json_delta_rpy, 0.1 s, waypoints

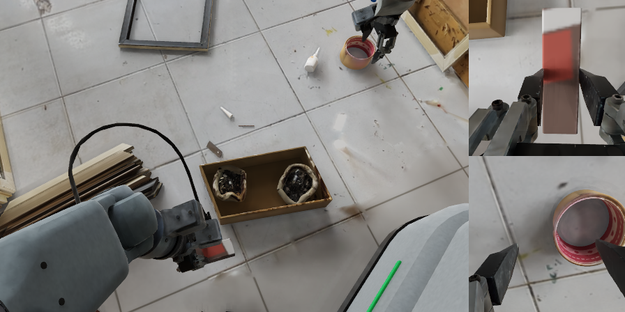R 326 -560 82, 0 1 -100, 77 -64 -1, 74. L 326 109 97, -26 -19 -95, -81 58 10, 32. Camera 219 147 864, 23 -30 -93, -78 -62 0

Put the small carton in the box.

{"right": {"position": {"x": -0.3, "y": -0.4, "z": -0.1}}, "left": {"position": {"x": 0.5, "y": -18.8, "z": 3.6}, "rotation": {"roll": -1.3, "pitch": -1.5, "yaw": 0.9}, "grip": 0.00}}
